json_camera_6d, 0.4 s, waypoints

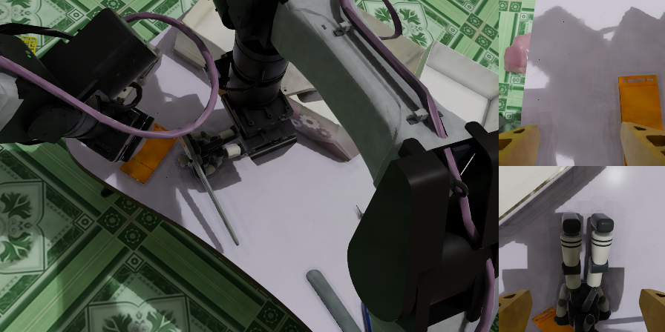R -6 -54 721, -11 39 91, 45 84 -30, 75. L -169 -61 714, 5 -4 100, 84 54 -2, 56. Camera 676, 25 -44 -86
{"right": {"position": [-0.006, -0.054, 0.721], "rotation": [0.888, -0.374, 0.269, 0.446, 0.842, -0.303], "gripper": 0.075}, "left": {"position": [-0.169, -0.061, 0.714], "rotation": [0.535, -0.843, -0.058, 0.843, 0.537, -0.022], "gripper": 0.056}}

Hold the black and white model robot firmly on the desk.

{"right": {"position": [-0.012, -0.036, 0.764], "rotation": [0.886, -0.386, 0.255, 0.452, 0.843, -0.292], "gripper": 0.075}, "left": {"position": [-0.168, -0.061, 0.714], "rotation": [0.534, -0.843, -0.058, 0.844, 0.536, -0.023], "gripper": 0.056}}
